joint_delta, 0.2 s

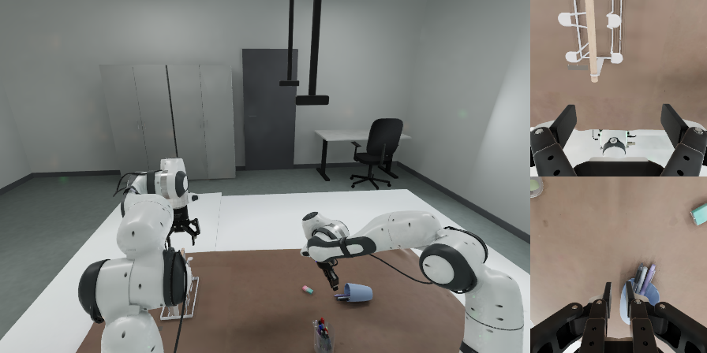R joints 12 13 19 -106 -18 103 -58, 489 -180 120, -12 -33 -94, 98 12 -17, 20. L joints -4 -2 3 -93 -2 84 0, 513 436 337, -15 -3 -99, 5 -100 3, 88. Camera -411 180 976, 93 -7 -36, -7 -100 0

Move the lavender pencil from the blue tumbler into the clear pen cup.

R543603477585394464595499 L500500500500500500500501
